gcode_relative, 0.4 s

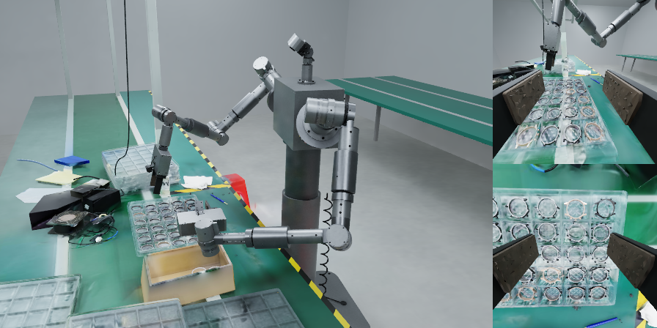R 609 -116 128, 26 4 -97, 16 -99 0, 77. L 466 193 173, 6 -100 0, -100 -6 0, 66. Base. Head -15 52. Camera 553 1594 837, -17 -92 -34, -98 19 0

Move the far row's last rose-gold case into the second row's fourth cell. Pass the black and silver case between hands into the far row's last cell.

T1 G91 G1 X-1.9 Y1.5 Z1.9 A0.0 B0.0 C0.0 S78.0
T2 G91 G1 X0.0 Y0.0 Z0.0 A0.0 B0.0 C0.0 S65.2
